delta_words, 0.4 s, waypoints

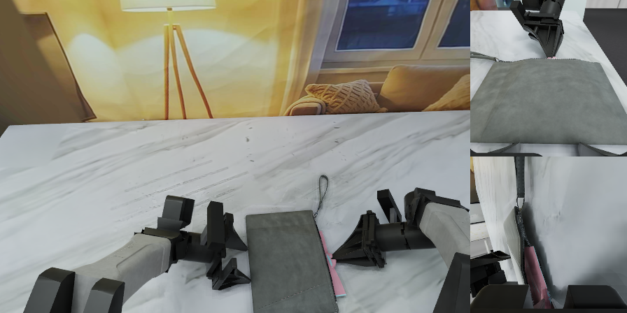R 213 675 361, -79 56 24, 51 83 -22, 7. L 7 686 354, 93 37 6, 7 0 -100, 74. Camera 696, -1 70 71, 100 2 0

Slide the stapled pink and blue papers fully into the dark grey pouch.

R left 9 up 6 tipaway 1 ccw 1 close 7 L right 1 down 14 near 6 tipnear 1 tipleft 1 open 1
